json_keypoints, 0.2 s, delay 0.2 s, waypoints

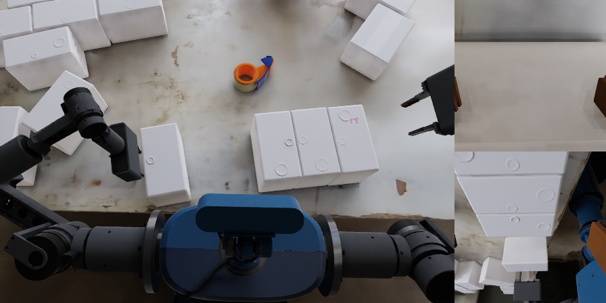R 316 -406 367, -4 48 -88, -100 -8 0, 68. L 256 291 138, 3 -11 -99, 98 20 1, 68. Camera -36 35 1100, 33 0 -94, 2 -100 1
{"right": {"points": [320.4, -463.7, 472.8, 359.3, -402.8, 367.4, 271.9, -410.2, 367.4]}, "left": {"points": [252.4, 304.4, 256.9, 299.2, 300.4, 138.0, 213.0, 282.5, 137.3]}}

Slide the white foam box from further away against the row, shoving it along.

{"right": {"points": [321.0, -463.6, 472.6, 359.3, -403.0, 366.8, 271.8, -410.1, 367.5]}, "left": {"points": [259.6, 273.0, 255.7, 307.1, 265.9, 137.2, 220.6, 250.1, 136.1]}}
